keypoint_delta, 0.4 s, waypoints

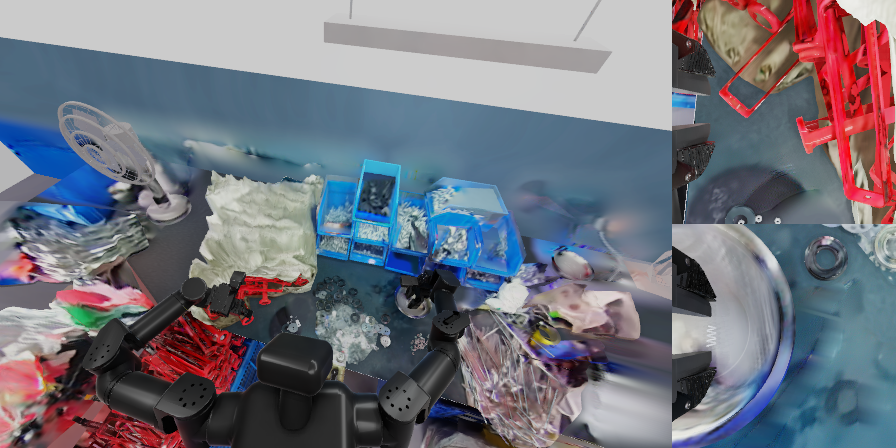R 407 1203 551, -21 98 0, 0 0 100, 32. L -368 1095 431, 3 99 16, 98 0 -18, 26. Camera 1234, 2 75 66, 100 -3 0

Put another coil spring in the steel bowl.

R489427496497500495498500504 L500500500496500501504500499
